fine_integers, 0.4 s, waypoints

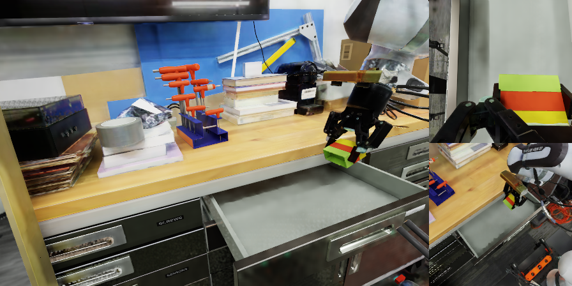R 463 -18 353, -4 48 -88, 100 3 -3, 64. Camera 98 383 576, 91 -23 -34, -27 -96 -8
46319,-1766,35292,-19027,-19562,-4564,6413

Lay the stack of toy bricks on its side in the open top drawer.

46412,-443,26483,-16715,-17623,-7460,2493
